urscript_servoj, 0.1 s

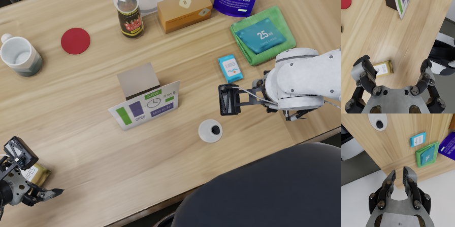R joints 60 -47 -69 -126 -4 -3 49, 352 -267 204, 21 -7 -98, 93 -30 22, 20. L joints 78 -30 -78 -97 31 -55 -44, 391 291 155, 24 -64 -73, -91 -40 5, 120. Camera 180 49 1039, 25 -10 -96, -39 -92 0
servoj([1.0457, -0.8246, -1.2064, -2.2020, -0.0641, -0.0601, 0.8515]) # right
rq_move(214) # right
servoj([1.3529, -0.5276, -1.3550, -1.6864, 0.5450, -0.9638, -0.7596]) # left
rq_move(0) # left

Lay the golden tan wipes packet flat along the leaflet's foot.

servoj([1.1160, -0.7443, -1.3000, -2.1649, -0.0854, -0.1497, 0.8601]) # right
rq_move(212) # right
servoj([1.0182, -0.4088, -0.9363, -1.5894, 0.5922, -1.0013, -0.5757]) # left
